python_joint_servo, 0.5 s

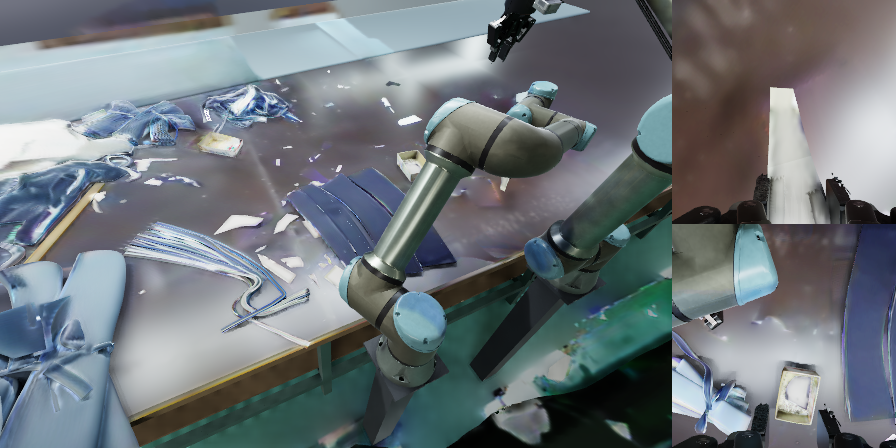R joints 85 -97 68 -70 -90 -4, 441 -200 527, 14 0 -99, 1 100 0, 32. L joints 20 -49 65 -107 -91 -16, 378 -371 112, 0 0 -100, 80 60 0, 36. Camera -227 612 888, 61 -30 -74, -44 -90 0
right.servo_j([1.491, -1.693, 1.194, -1.220, -1.567, -0.063])
right.gripper.move(0.032)
left.servo_j([0.343, -0.850, 1.129, -1.868, -1.581, -0.285])
left.gripper.move(0.036)

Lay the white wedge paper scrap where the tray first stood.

left.servo_j([0.267, -0.694, 1.034, -1.920, -1.585, -0.226])
left.gripper.move(0.000)
